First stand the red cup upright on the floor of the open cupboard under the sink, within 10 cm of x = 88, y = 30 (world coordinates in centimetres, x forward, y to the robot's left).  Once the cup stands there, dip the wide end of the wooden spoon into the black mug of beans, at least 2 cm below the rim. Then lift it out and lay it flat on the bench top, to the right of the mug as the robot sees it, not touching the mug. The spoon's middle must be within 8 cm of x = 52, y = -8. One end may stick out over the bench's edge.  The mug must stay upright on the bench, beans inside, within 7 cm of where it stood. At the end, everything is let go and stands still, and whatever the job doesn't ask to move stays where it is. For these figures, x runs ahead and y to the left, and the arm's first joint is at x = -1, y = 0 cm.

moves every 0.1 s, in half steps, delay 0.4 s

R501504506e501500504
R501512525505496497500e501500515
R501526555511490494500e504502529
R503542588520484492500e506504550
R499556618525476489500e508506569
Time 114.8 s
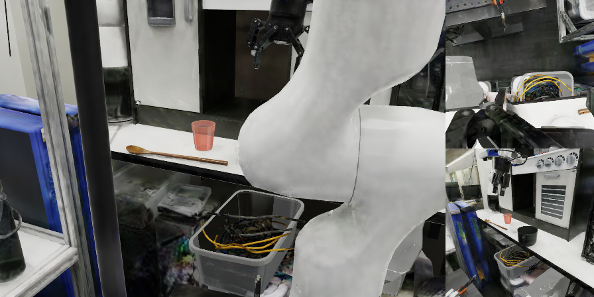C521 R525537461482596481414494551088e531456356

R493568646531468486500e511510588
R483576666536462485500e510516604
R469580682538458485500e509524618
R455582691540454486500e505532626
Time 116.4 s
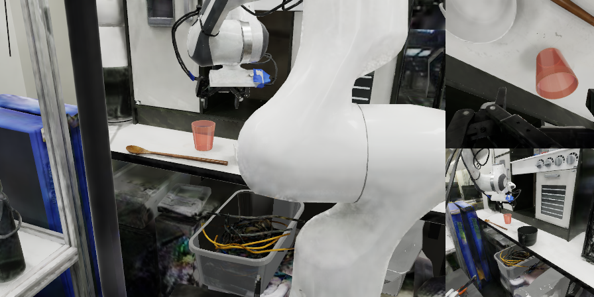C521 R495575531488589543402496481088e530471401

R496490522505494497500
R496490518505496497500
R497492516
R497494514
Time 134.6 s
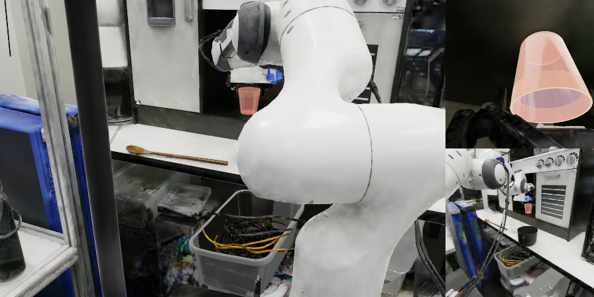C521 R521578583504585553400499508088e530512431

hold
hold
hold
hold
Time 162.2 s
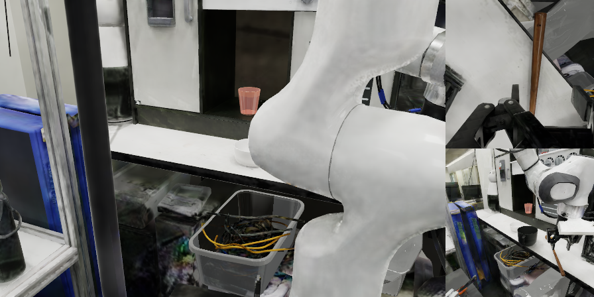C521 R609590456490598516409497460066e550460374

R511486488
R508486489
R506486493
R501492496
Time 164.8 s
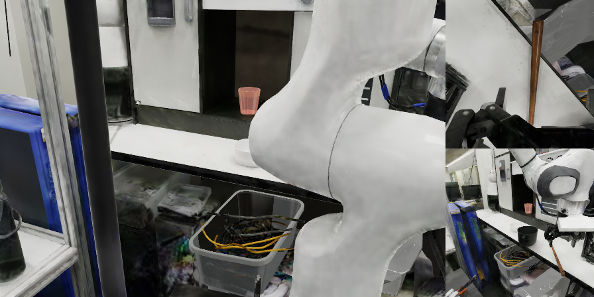C521 R610587453492598515408499461088e548459370

hold
hold
hold
hold
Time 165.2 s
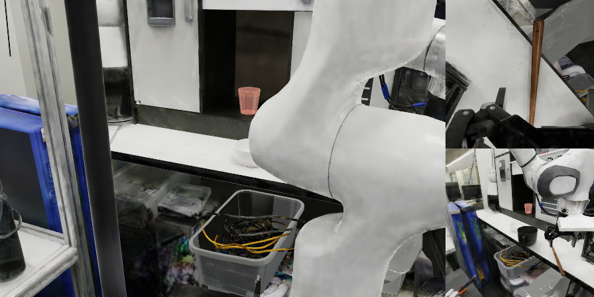C521 R610587453492598516408499461088e548459370

hold
hold
hold
hold
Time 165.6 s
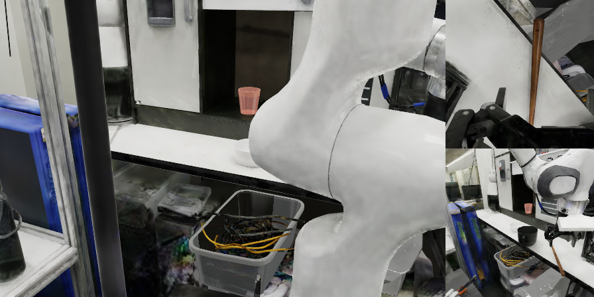C521 R610587453492598516408499460088e548459370

done
